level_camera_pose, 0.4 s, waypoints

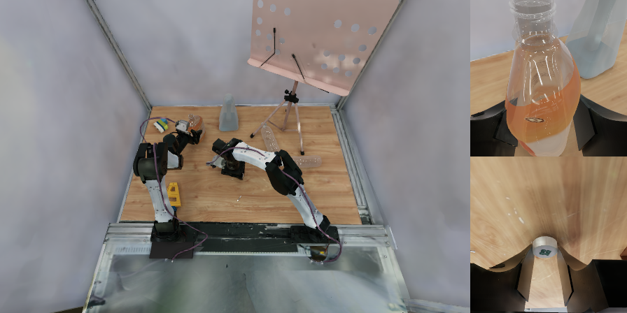R -2 948 428, -1 100 0, 20 0 98, 29. L -236 869 661, 44 0 90, 90 1 -44, 57. Camera 964, -3 87 49, 100 3 0
R500737357499600500520500598029 L441717415544500590590501456057

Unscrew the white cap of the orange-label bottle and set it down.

R500737357500600500521500598000 L441718415545502589589499455018
